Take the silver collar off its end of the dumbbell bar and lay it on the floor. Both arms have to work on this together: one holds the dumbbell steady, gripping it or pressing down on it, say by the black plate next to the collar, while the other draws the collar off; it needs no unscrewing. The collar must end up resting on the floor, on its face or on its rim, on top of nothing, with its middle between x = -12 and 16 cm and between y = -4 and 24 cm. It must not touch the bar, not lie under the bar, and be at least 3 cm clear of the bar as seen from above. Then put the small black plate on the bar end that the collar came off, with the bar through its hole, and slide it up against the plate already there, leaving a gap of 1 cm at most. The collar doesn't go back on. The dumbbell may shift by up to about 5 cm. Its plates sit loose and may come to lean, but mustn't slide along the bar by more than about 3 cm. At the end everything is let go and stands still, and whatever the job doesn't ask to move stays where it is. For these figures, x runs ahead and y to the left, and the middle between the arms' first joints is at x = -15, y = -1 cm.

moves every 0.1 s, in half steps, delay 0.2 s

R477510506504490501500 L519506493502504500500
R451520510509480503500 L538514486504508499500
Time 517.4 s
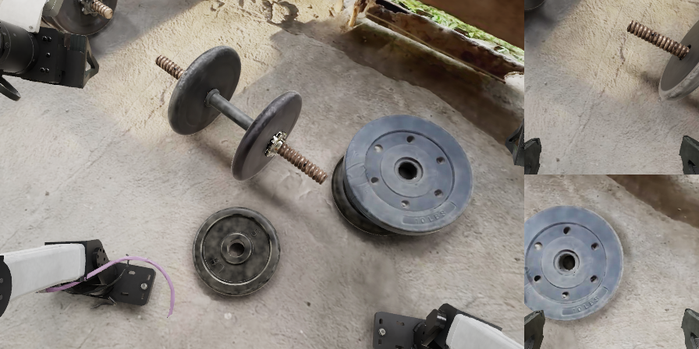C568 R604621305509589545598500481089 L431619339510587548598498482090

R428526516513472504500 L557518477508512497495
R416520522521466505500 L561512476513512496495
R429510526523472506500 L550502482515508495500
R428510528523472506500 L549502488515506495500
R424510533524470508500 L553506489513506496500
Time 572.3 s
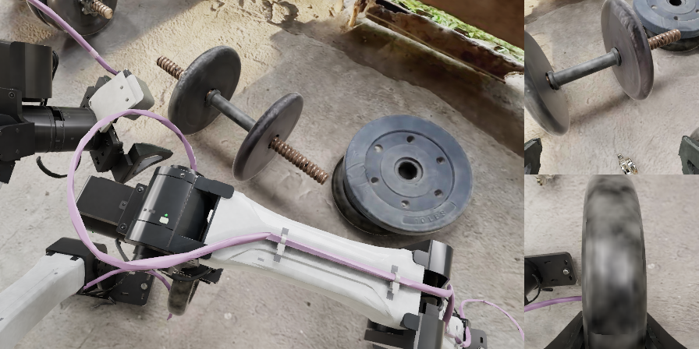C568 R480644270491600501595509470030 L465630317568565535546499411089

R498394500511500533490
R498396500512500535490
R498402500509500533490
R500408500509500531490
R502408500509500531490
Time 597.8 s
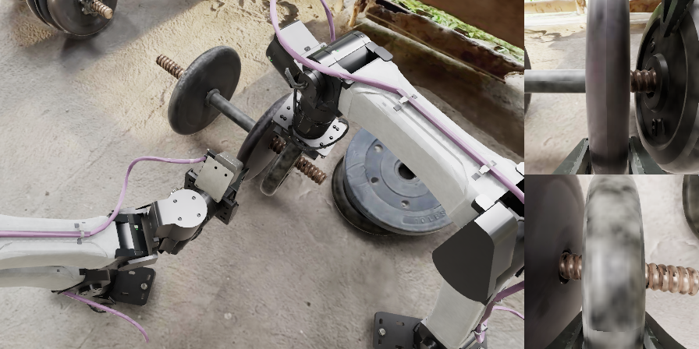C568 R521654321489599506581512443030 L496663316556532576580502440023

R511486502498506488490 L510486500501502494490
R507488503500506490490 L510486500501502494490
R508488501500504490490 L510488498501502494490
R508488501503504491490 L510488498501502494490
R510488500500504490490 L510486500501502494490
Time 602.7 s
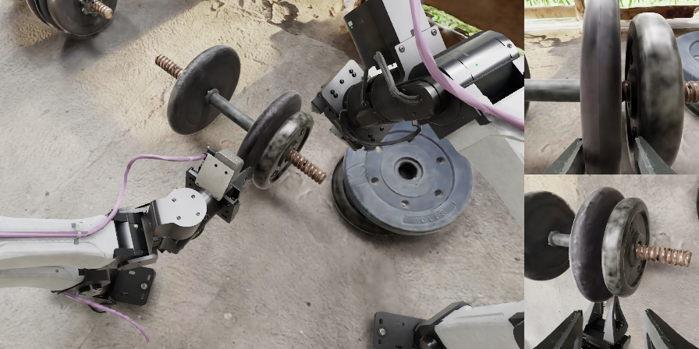C568 R529624319466587536569549446039 L497659316557530576580500440031

R549606476480496489500 L476510465496502503529
R537610480478494487500 L472518464495500507530
R530624483471496482500 L472526466494498511540
R526628486466498479500 L472534476494492515527
R518630487464498478500 L471542486497488517515
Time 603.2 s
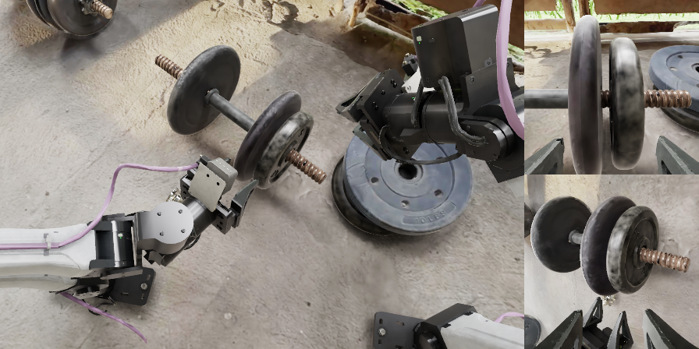C568 R536620316457578545564562454039 L497653309563525573576496435065

R518632487462500476500 L475536494497486517505
R520634487462500476500 L479526497498486512500
R522634486461500474500 L483522497500488512500
R522634486461500474500 L485518496500488510500
R522634486461502474500 L484518499500488510500
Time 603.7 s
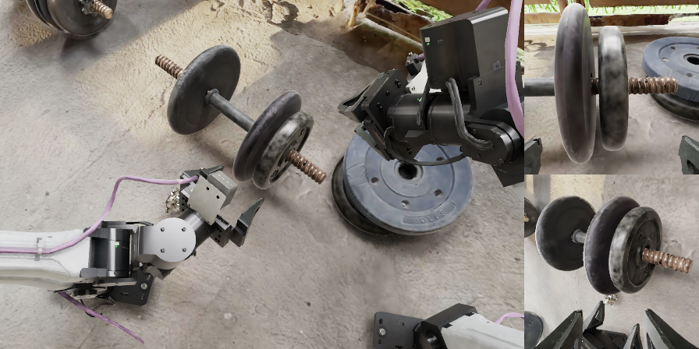C568 R536619316455577545564563456039 L497654303563528572576497435089

R522634486461502474500 L484518501499488508500
R522634486461502474500 L481518505501488508500
R522634486461502474500 L479520507502488510500
R522634486461502474500 L479520509502488510500
R522636486461502474500 L479520509502490510500
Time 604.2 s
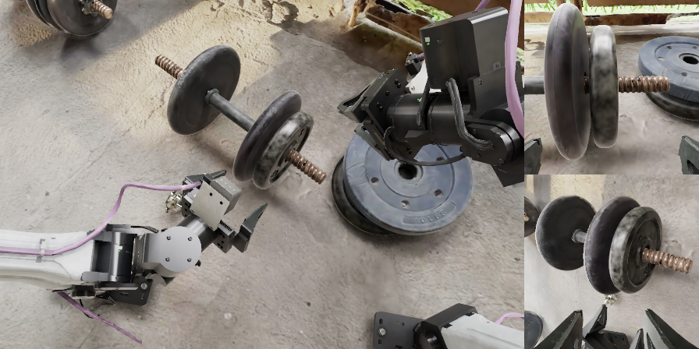C568 R536619316455577545564563457039 L498654302563528572576497435089

R520628489462502476500 L481520507502490510500
R518606489468502479500 L481518507501490508500
R520586487473502482500 L481518507501490508500
R520582485475502484500 L479518509499490508500
R520582485475502484500 L481518509499492508500
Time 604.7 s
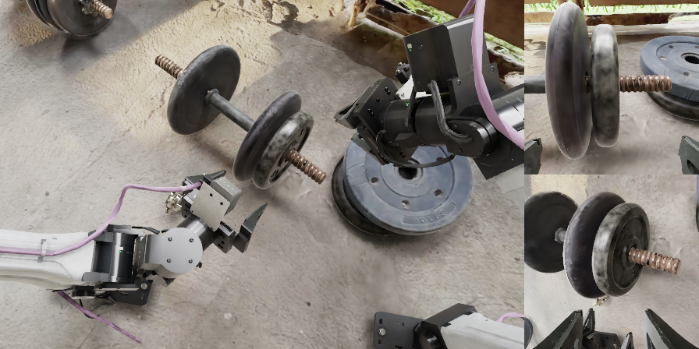C568 R536626316458581540566558453039 L498654302562528573577498436089

R518580485475502484500 L481518509501492508500
R518580485475502484500 L481516507501492508500
R518580485475502484500 L483516507501492508500
R518580485475502484500 L481516507501492508500
R518580485475502484500 L481516507501492508500
R518574485477502485500 L481516507501492508500
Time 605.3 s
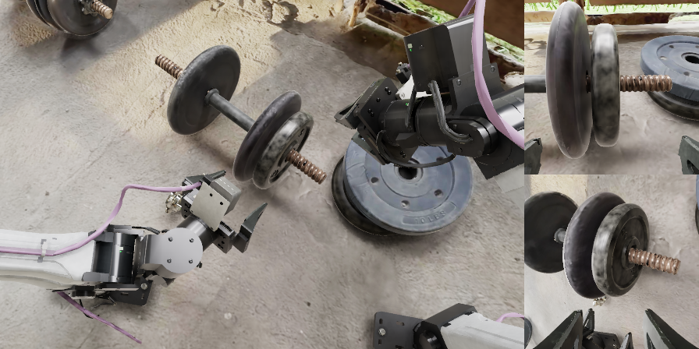C568 R537627316458581540567558453039 L498654302562529573577497436089

R515552490484502490500 L481516509501492508500
R509526492491502495500 L481516509501492508500
R504510497 L481516509501492508500
R502508498 L481516507501492508500
R502508498 L481516507501492508500
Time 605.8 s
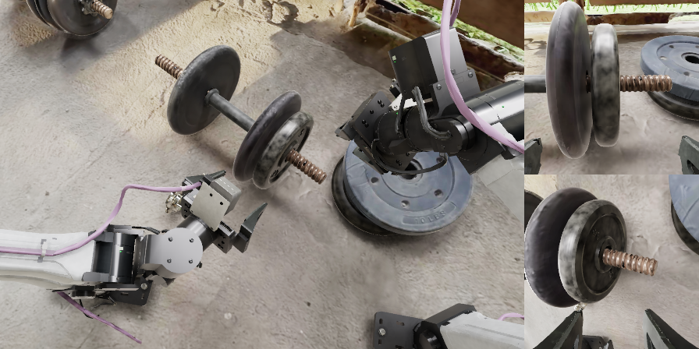C568 R539635315463587533569549447039 L498654302562529573577498436089

R502508498 L483516507501492508500
R502508498 L483516507501492508500
R502508498 L483516507501494508500
R502508498 L483516507501494506500
R502508498 L485516507499494506500
R502508498 L485516505499494506500
R502508498 L485514505501494506500
R502506498 L485514505501494506500
R502506498 L485514507501494506500
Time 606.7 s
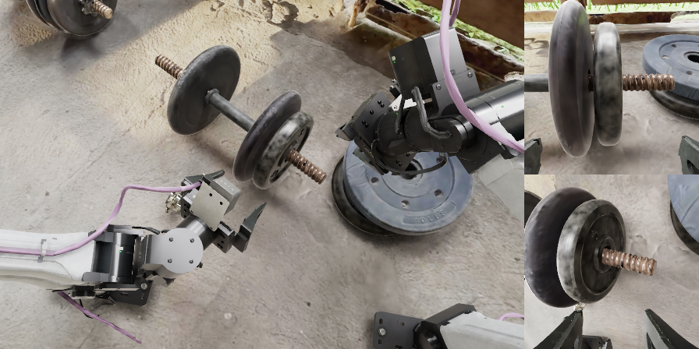C568 R539635315463587532570549447038 L497655302561529574577498437089

L485514507501494506500
L485514507501494506500
L485514505501494506500
L485514505501494506500
L485514507501494506500
L485514507501494506500
L485514507501494506500
L485514505501494506500
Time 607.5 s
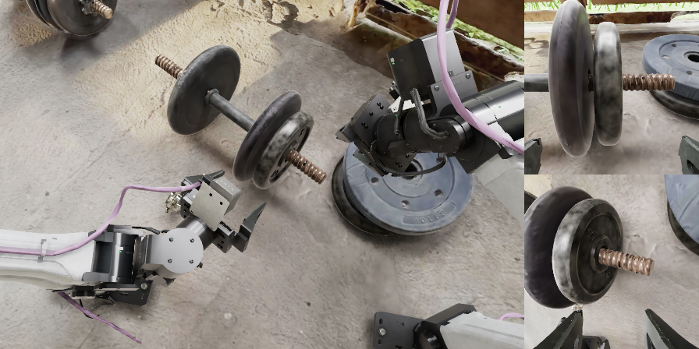C568 R539636314464588531570548447038 L497655302561529574577498437089

L486518512501494506500
L485522521501494506500
L489526530501494506500
L493532534501496508500
L499536531499500508500
L504536528499502506500
L510532525
L514530524
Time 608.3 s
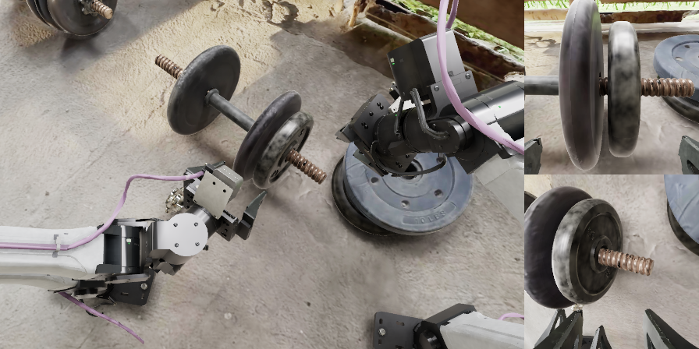C568 R539636314464588531570548447038 L498657309558530576580499440089

L516526526
L521518529
L523512531
L527506530
L523504527
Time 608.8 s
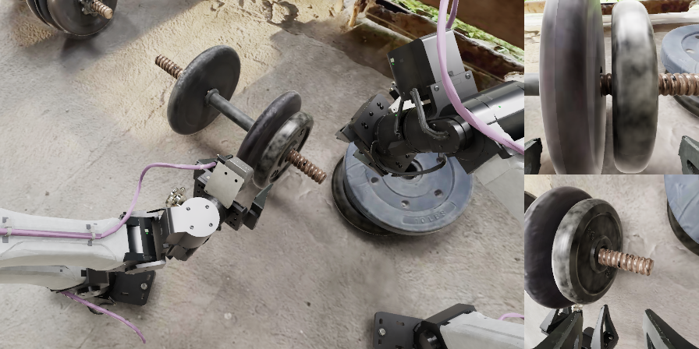C568 R539636314464588531570548447038 L501662314557532575579500439089

L518504521
L513504518
L511506516
L508508515
L504510513
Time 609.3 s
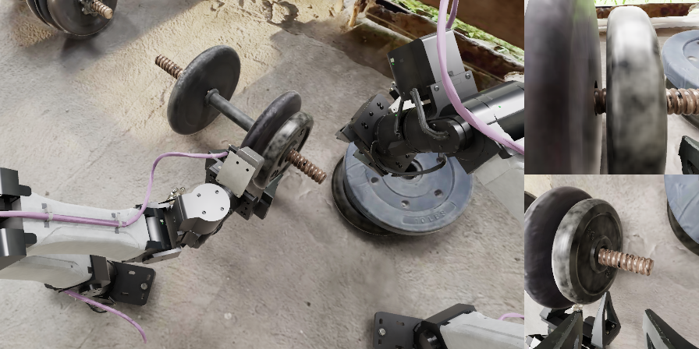C568 R539636314464588531570548447038 L505663318559531575579499439089

L504510512
L504512513
L502510510
L497510507
L494508503
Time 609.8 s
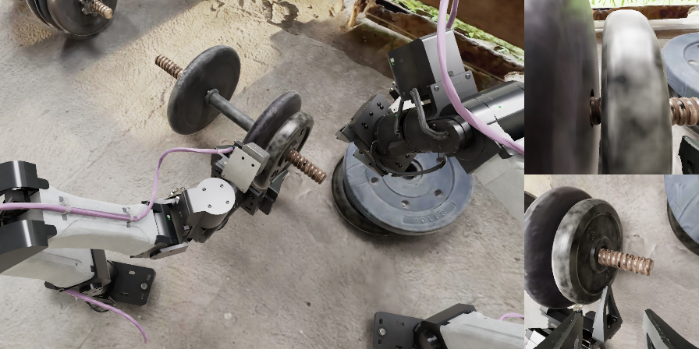C568 R539636314464588531570548447038 L508663321559530575579499438089

L492508503
L492508503
L492510503
L492510503
L492510503
L492510503
L492510503
L492510503
L492510503
L494508501
L496506499
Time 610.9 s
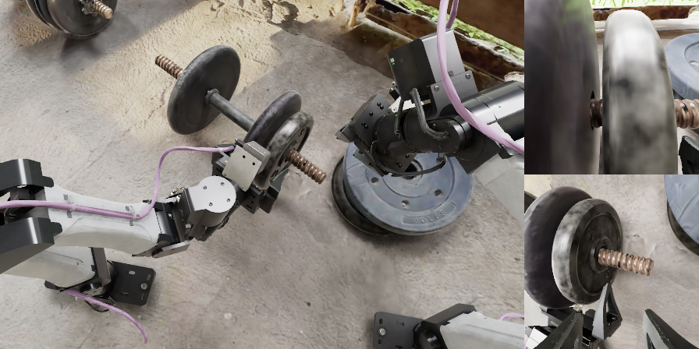C568 R539636314464588531570548447038 L508663321559530575579499438089

L496506499
L496506499
L496506499
L496506499
L496506499
L496506499
L496506499
L496506499
L498506498
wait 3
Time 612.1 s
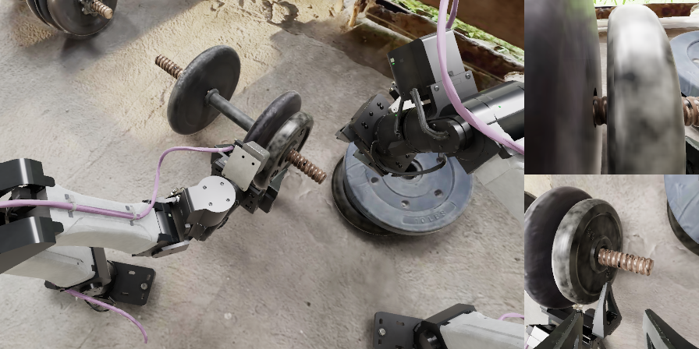C568 R539636314464588531570548447038 L507664321559531575579500438089

L498500500500500500460
L498500500500500500460
L496500501500500500460
L500500498500504500460
L500500498500504500460
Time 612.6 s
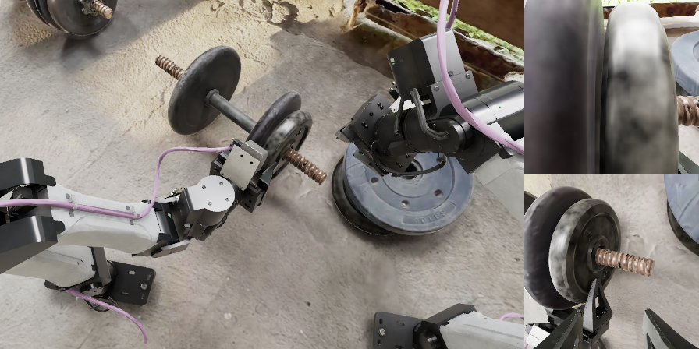C568 R539636314464588531570548447038 L506664322557531577580500440054

L498500498500506500460
L496500501500504500460
L496498501
L496500501
L494500501
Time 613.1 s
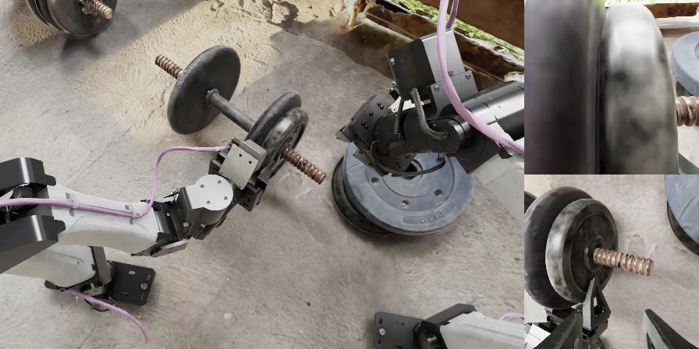C568 R539636314464588531570548447038 L506664322557530576580501440053

L494500501
L496500501
L496500501
L494500501
L494500501
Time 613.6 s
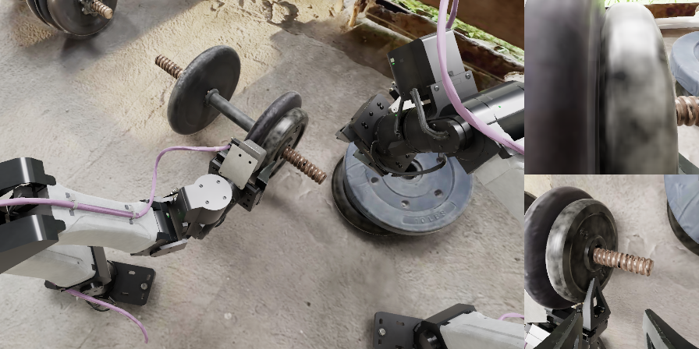C568 R539636314464588531570548447038 L506664323558530576580501439053

L496500501
L496500501
L496500501
L496500501
L496500501
L496500501
L496500501
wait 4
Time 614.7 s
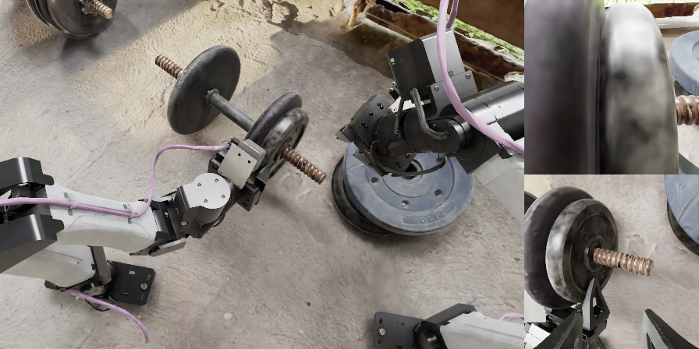C568 R539636314464588531570548447038 L505664323559530575579501438053

hold
L498500500498500500514
L498500500498500500507
L498500500498500500506
L504500497
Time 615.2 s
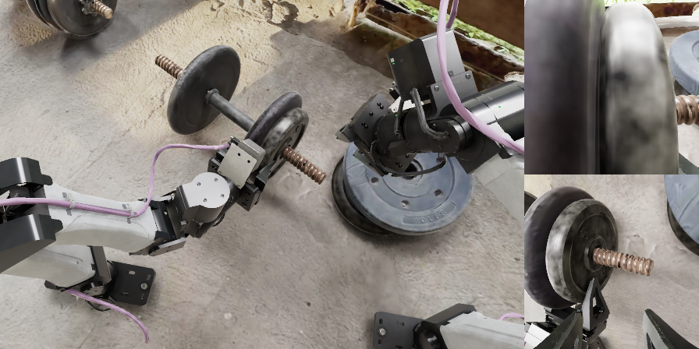C568 R539636314464588531570548447038 L505664323558531575579501438058

L506500497
L506500497
L506498497
L504498497502500498520
L504496497502500498520
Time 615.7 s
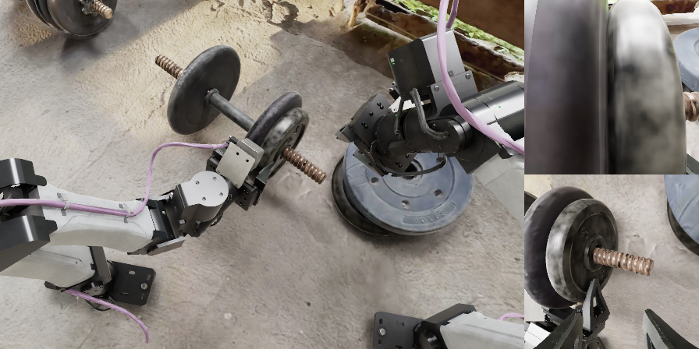C568 R539636314464588531570548447038 L504665323558532575579501438060

L498492488502500498511
L493484479
L477478459
L467474447
L456468438496496503500
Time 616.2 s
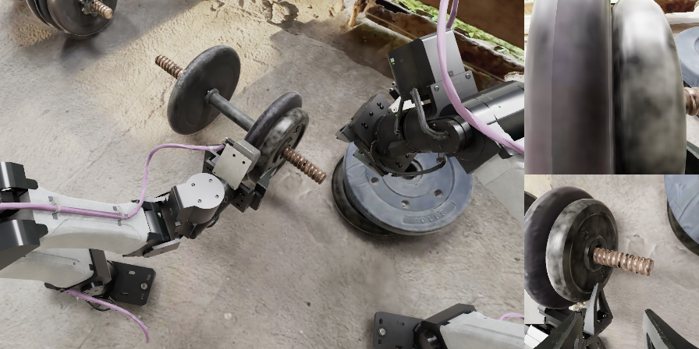C568 R539636314464588531570548447038 L503664321559531575578501438079

L450462439491494508500
L449460448486492514500
L450464455480490524500
L463474472480490528500
L469486481482492529500
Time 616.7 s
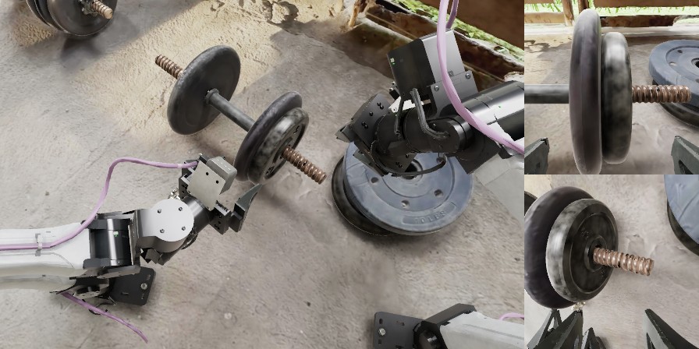C568 R539636314464588531570548447038 L496652308562530572576496436079

L474510490488492526500
L481514493493494519500
L491506495497496509500
L500492500
L504482501
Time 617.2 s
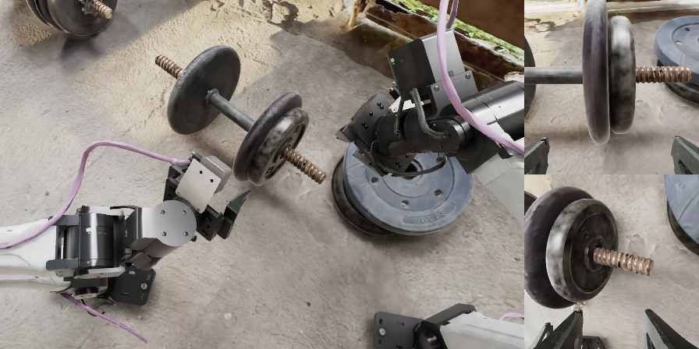C568 R539636314464588531570548447038 L491651305556544570578500438079

L506482501503496495500
L506480501503496495500
L508480501503496495500
L508480501503496495500
L508480501503498495500
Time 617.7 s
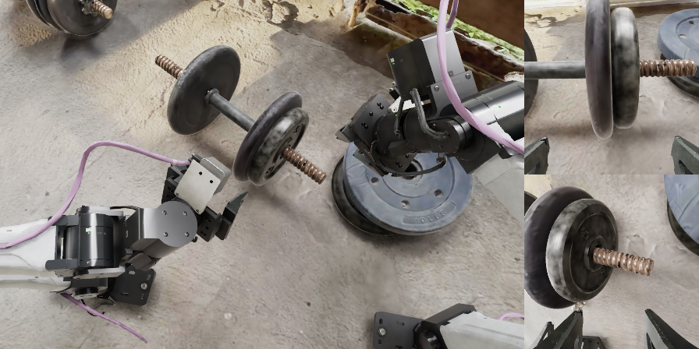C568 R539636314464588531570548447038 L490651305555546570578501438079

L508480501
L508480501
L508480501
L508480501
L508482501
L508482501
L508482501
L508482501
L508482501
L506484501
L505488503
L502494502
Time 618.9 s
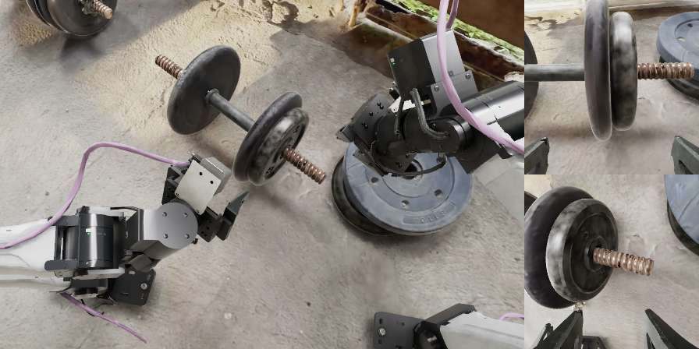C568 R539636314464588531570548447038 L491650305555544571578501438079

L502496502
L502496502
L502496502
L502496502
L502496502
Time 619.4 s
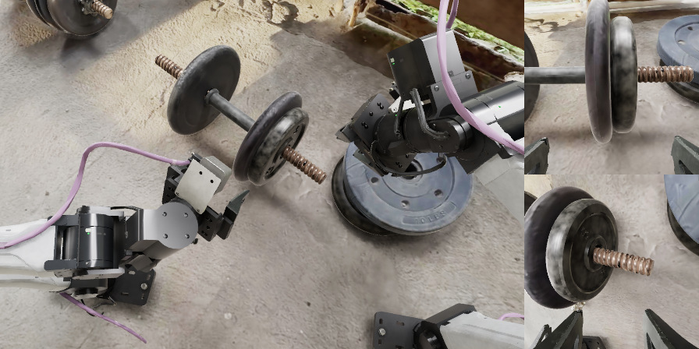C568 R539636314464588531570548447038 L491649305555544571579501438079

L502496500
L502498500
hold
hold
hold
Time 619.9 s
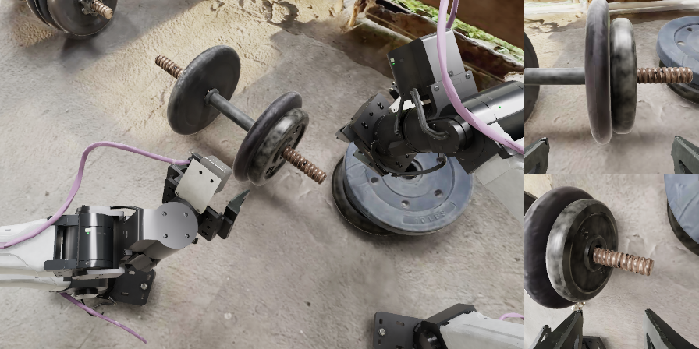C568 R539636314464588531570548447038 L491649305555544571579501438079

hold
hold
hold
hold
hold
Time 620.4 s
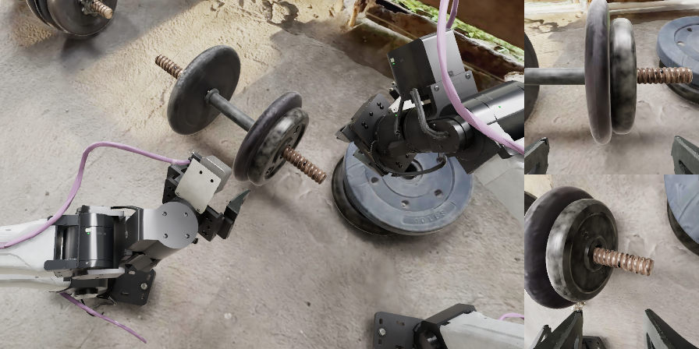C568 R539636314464588531570548447038 L491649305555544571579501438079

done
